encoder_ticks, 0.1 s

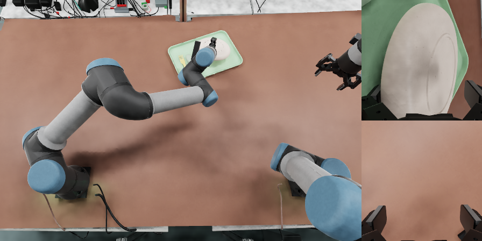R joints -205 -118 116 -90 -89 17, 334 -529 317, 4 1 -100, -66 -75 -3, 85. L joints -240 -29 60 -159 -62 -121, 680 -138 70, 68 -23 -70, 66 -23 72, 85. Camera -102 21 1029, 37 1 -93, -1 -100 -2
-281,711,3366,1022,1038,2240,85,-679,1720,2734,236,1348,674,85

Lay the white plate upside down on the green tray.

-281,711,3366,1022,1038,2240,85,-670,1721,2710,312,1308,653,85
